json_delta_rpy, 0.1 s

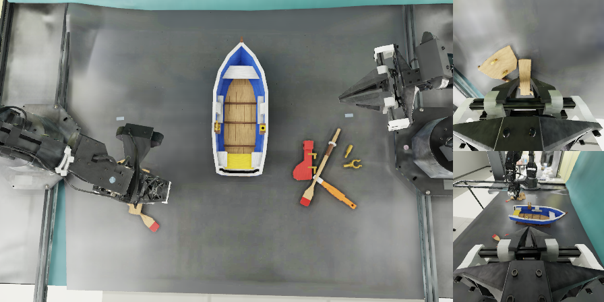R 72 -212 175, -13 93 -34, 99 14 2, 2. L -101 220 22, -1 11 -99, -14 -98 -11, 25. Camera -149 -8 816, 18 3 -98, 2 -100 -3

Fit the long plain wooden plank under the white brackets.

{"right": {"grip": 0.04}, "left": {"position": {"x": 0.0, "y": 0.3, "z": 6.8}, "grip": 0.00}}
